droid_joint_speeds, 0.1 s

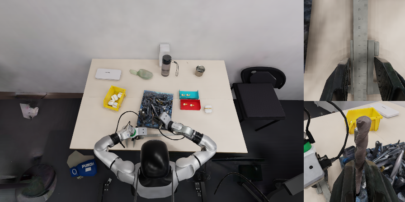R joints -57 -69 39 -29 82 26 -2, 305 -15 178, 53 79 -31, 82 -56 -3, 11. L joints -75 65 -74 -19 -37 45 -43, 241 90 15, 0 -36 -93, -100 1 0, 29. Camera -29 12 1076, 45 -2 -89, -6 -100 -1

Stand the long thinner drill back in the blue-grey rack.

[0.11, 0.00, 0.03, 0.07, -0.15, -0.10, 0.12, 1.00, 0.00, 0.00, 0.00, 0.00, 0.00, 0.00, 0.00, 1.00]
